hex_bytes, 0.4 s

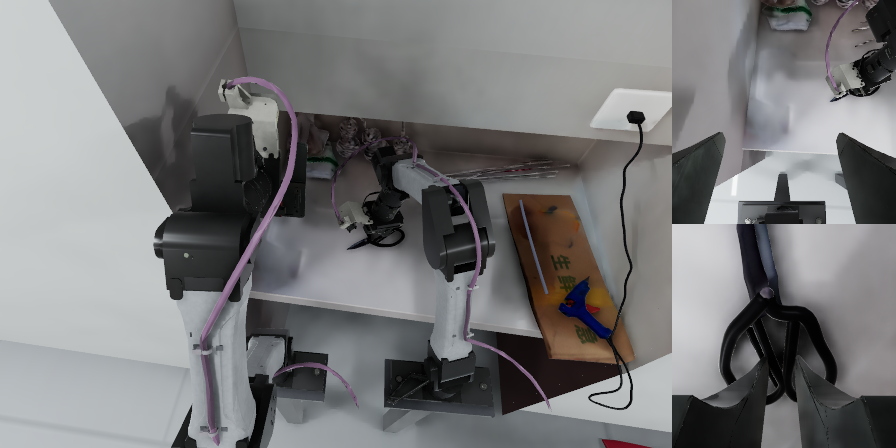R 139 876 537, -23 97 -7, -34 -2 94, 19. L -96 478 373, 8 51 86, 100 0 -9, 85. Camera 896, 2 84 54, 100 -2 0

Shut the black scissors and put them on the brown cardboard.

6F67345ED7657EFA61FFF800800800800800800050
